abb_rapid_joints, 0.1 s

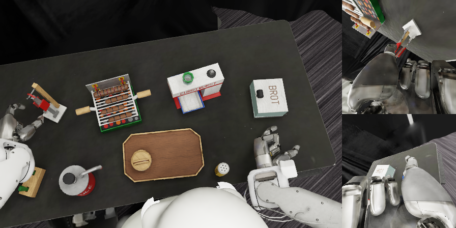R joints 24 -71 17 122 125 59 20, 367 -346 116, 52 -85 -10, -81 -53 25, 78, tips -53 -57 202, -50 -148 202, -17 -80 100, 3 -81 93, 21 -87 83. L joints 71 -72 -20 83 -43 -31 -12, 511 467 125, 54 -35 -77, 55 84 0, 58, tips -41 70 200, -41 141 201, -12 80 100, 8 81 93, 26 87 83. Camera 179 44 1070, 30 -3 -95, -9 -100 0
T_ROB_R: MoveAbsJ [24.3,-71.3,17.4,122.4,124.9,59.5,20.0], vmax, fine, tool0;
T_ROB_R: g_MoveTo 77.7;
T_ROB_R: Set_thumb [-52.9,-57.2,202.4];
T_ROB_R: Set_index [-49.7,-147.6,201.8];
T_ROB_R: Set_middle [-17.2,-80.1,99.9];
T_ROB_R: Set_ring [3.1,-81.3,93.5];
T_ROB_R: Set_little [21.3,-86.9,82.9];
T_ROB_L: MoveAbsJ [71.0,-71.9,-20.2,82.5,-43.4,-31.3,-12.4], vmax, fine, tool0;
T_ROB_L: g_MoveTo 57.9;
T_ROB_L: Set_thumb [-41.2,70.4,200.5];
T_ROB_L: Set_index [-41.1,140.7,201.1];
T_ROB_L: Set_middle [-12.4,79.5,100.3];
T_ROB_L: Set_ring [7.5,81.2,93.4];
T_ROB_L: Set_little [25.6,87.0,82.5];

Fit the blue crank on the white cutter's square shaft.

T_ROB_R: MoveAbsJ [9.7,-66.6,35.6,122.0,146.8,58.4,4.0], vmax, fine, tool0;
T_ROB_R: g_MoveTo 80.0;
T_ROB_R: Set_index [-49.6,-147.4,201.8];
T_ROB_R: Set_ring [3.0,-81.3,93.4];
T_ROB_L: g_MoveTo 56.8;
T_ROB_L: Set_thumb [-41.3,70.1,200.5];
T_ROB_L: Set_index [-41.3,141.3,201.1];
T_ROB_L: Set_middle [-12.5,79.6,100.2];
